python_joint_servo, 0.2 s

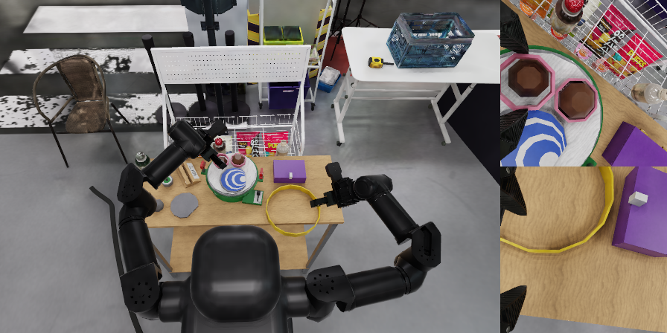R joints -76 -80 76 -104 -118 67 -29, 435 -361 177, 31 13 -94, 23 -97 -6, 83. L joints -88 22 -79 -67 53 72 -34, 620 79 232, 24 -34 -91, -81 -59 1, 67. Camera -147 -31 1361, 54 -1 -84, -2 -100 1
right.servo_j([-1.321, -1.389, 1.333, -1.811, -2.053, 1.171, -0.498])
right.gripper.move(0.083)
left.servo_j([-1.537, 0.376, -1.376, -1.168, 0.921, 1.249, -0.601])
left.gripper.move(0.067)

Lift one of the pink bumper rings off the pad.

left.servo_j([-1.571, 0.413, -1.335, -1.252, 0.963, 1.326, -0.571])
left.gripper.move(0.061)
